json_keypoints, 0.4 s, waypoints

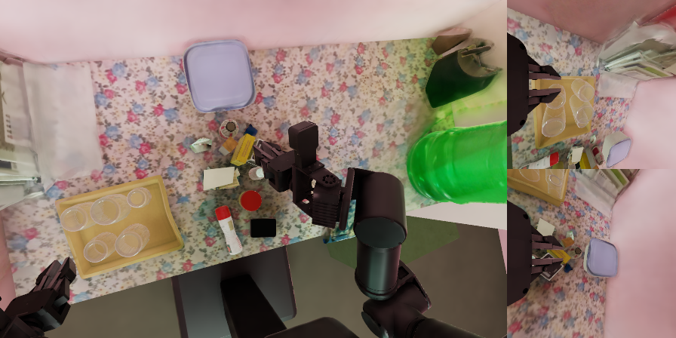R 373 -37 173, 57 25 -78, 24 -96 -13, 18. L 200 424 124, 52 -15 -84, 8 -97 22, 19. Camera 327 145 782, 1 -24 -97, -18 -96 24
{"right": {"points": [304.5, -67.0, 266.6, 368.4, -18.5, 175.4, 377.6, -55.4, 170.2]}, "left": {"points": [136.9, 442.4, 224.9, 201.2, 405.2, 128.7, 198.0, 443.5, 119.8]}}

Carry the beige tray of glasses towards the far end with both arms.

{"right": {"points": [286.2, 28.6, 262.3, 343.6, 77.9, 167.2, 352.6, 41.0, 161.3]}, "left": {"points": [135.3, 441.7, 142.4, 198.9, 405.3, 45.5, 195.4, 442.4, 36.8]}}
